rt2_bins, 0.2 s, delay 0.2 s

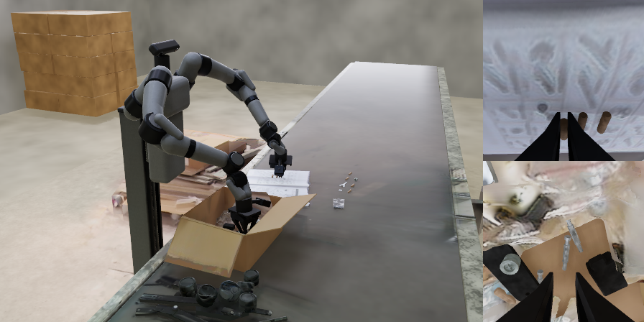R 428 -281 40, 8 -5 -100, 87 -48 10, 19. L 384 334 21, -5 26 -96, -98 -20 0, 6. Camera 903 -1660 839, -32 89 -34, 94 34 0

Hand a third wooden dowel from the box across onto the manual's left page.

0 128 128 128 128 128 128 197 128 128 128 128 129 128 200
